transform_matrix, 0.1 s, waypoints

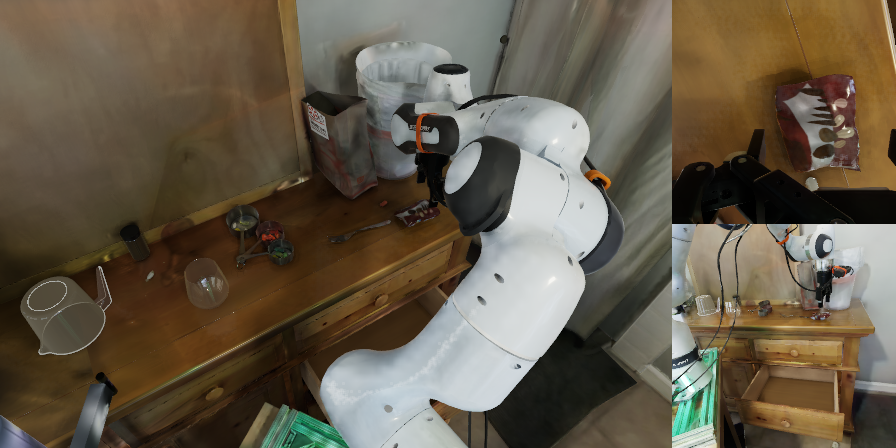R 655 139 82, 0 0 -100, -81 -59 0, 87. Camera -198 -13 860, 62 30 -73, 42 -91 -1
matrix: 0.591 -0.806 0.001 0.655 -0.806 -0.591 0.002 0.139 -0.001 -0.002 -1.000 0.082; gripper: 0.087

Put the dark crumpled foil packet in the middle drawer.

matrix: 0.591 -0.807 -0.001 0.655 -0.807 -0.591 0.008 0.139 -0.007 -0.004 -1.000 0.082; gripper: 0.088
